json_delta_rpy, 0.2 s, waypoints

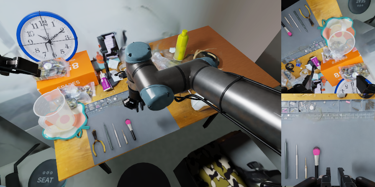R 421 28 149, 0 0 -100, 41 -91 0, 18. L 379 356 413, 47 -1 -88, 3 100 0, 88. Camera 73 5 752, 58 3 -82, 3 -100 -1

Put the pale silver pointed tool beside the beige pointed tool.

{"right": {"position": {"x": 1.4, "y": -1.1, "z": 1.8}, "rotation": {"roll": 0.0, "pitch": -0.1, "yaw": 0.0}}}
